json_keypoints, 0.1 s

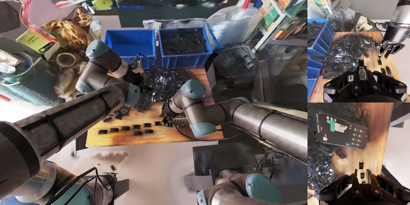R 329 -7 68, 0 30 -95, -100 0 0, 34. L 471 78 150, -1 -53 -85, -100 2 0, 19. Camera 72 62 768, 46 -4 -89, -5 -100 2
{"right": {"points": [328.6, -42.8, 182.9, 355.9, -6.9, 68.4, 301.5, -7.0, 68.3]}, "left": {"points": [472.2, 141.8, 251.6, 451.2, 78.7, 149.8, 489.8, 78.0, 149.7]}}

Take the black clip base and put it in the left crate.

{"right": {"points": [326.7, -35.0, 159.1, 353.4, -4.1, 43.1, 299.7, -4.2, 43.2]}, "left": {"points": [586.4, 146.7, 269.5, 574.6, 83.4, 167.8, 594.8, 83.0, 167.7]}}
